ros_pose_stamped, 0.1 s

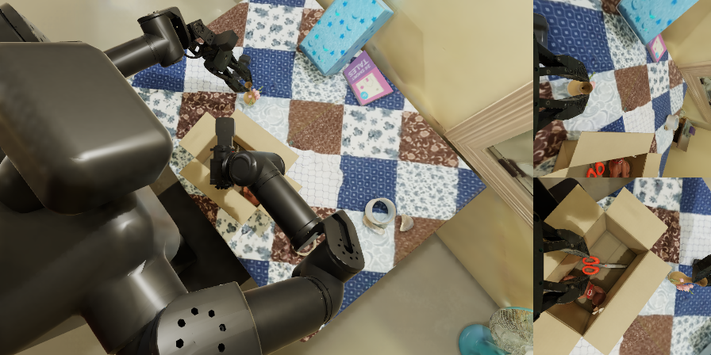R 210 45 134, 14 18 -97, 79 -61 0, 36. L 415 247 111, 32 -60 -73, -86 -51 5, 23. Camera 159 -190 1087, 12 15 -98, 79 -61 0
right_pose: {position: {x: 0.2098, y: 0.0451, z: 0.1341}, orientation: {x: -0.892, y: -0.437, z: -0.102, w: 0.050}}
right_gripper: {position: 0.0358}
left_pose: {position: {x: 0.4154, y: 0.2470, z: 0.1112}, orientation: {x: 0.813, y: -0.453, z: 0.305, w: 0.200}}
left_gripper: {position: 0.0233}

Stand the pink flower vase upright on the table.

right_pose: {position: {x: 0.2084, y: 0.0466, z: 0.1340}, orientation: {x: -0.892, y: -0.437, z: -0.101, w: 0.052}}
right_gripper: {position: 0.0344}
left_pose: {position: {x: 0.4154, y: 0.2470, z: 0.1112}, orientation: {x: 0.813, y: -0.453, z: 0.306, w: 0.200}}
left_gripper: {position: 0.0000}
